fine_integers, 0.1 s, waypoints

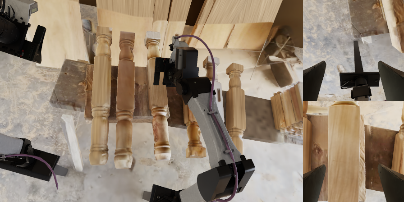R 422 -100 215, 66 26 -70, 35 -94 -2, 87. L 274 352 301, 44 -2 -90, -1 -100 2, 87. Camera -10 -15 850, 44 -8 -90, 25 -95 21
42166,-9976,21501,-27199,-4813,-11368,8700,27381,35170,30099,30402,-148,7112,8700

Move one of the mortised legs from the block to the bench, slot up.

41744,-9489,21529,-27532,-4481,-11482,8700,27386,35169,30106,30400,-149,7118,8700
